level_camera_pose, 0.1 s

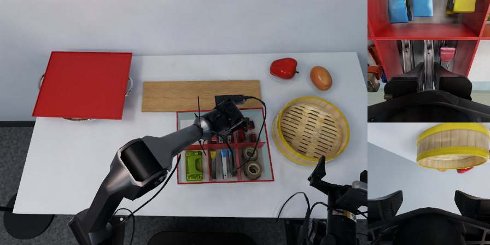R 377 698 152, 37 29 88, -92 1 38, 98. L 76 817 311, -2 98 19, -100 -1 -3, 12. Camera 854, -5 92 38, 100 5 0
R594675288537529588408501538098 L519704328498598519400499497012

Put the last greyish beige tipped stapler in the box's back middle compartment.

R594675288537529588408501538099 L519706328500598520400500497000
